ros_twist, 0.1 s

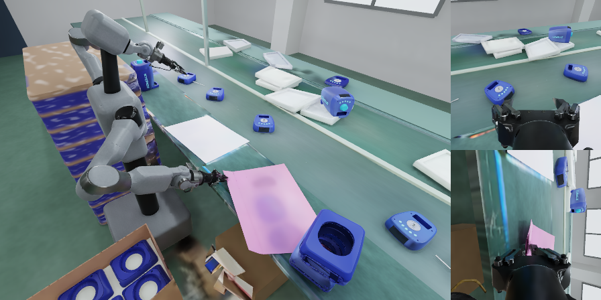R 347 -465 21, 86 -7 -51, 51 -3 86, 11. L 535 318 312, 77 -22 -60, -27 -96 1, 88. Camera -156 -1160 936, 44 63 -64, 82 -57 0

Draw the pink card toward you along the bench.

right_twist: {linear: {x: -0.001, y: 0.093, z: -0.001}, angular: {x: 0.05, y: 0.04, z: 0.12}}
right_gripper: {position: 0.000}
left_twist: {linear: {x: 0.000, y: 0.000, z: 0.000}, angular: {x: 0.00, y: 0.00, z: 0.00}}
left_gripper: {position: 0.088}
